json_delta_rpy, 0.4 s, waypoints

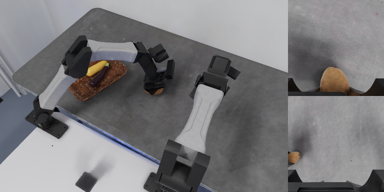R 296 -274 202, 56 4 -83, -14 -98 -14, 47. L 387 -26 34, 15 -39 -91, -95 -32 -1, 52. Camera -221 -313 895, 52 28 -81, 48 -88 0

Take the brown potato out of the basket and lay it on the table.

{"right": {"grip": 0.63}, "left": {"position": {"x": -1.1, "y": -2.2, "z": -2.6}, "rotation": {"roll": -0.3, "pitch": 0.1, "yaw": -0.8}, "grip": 0.17}}
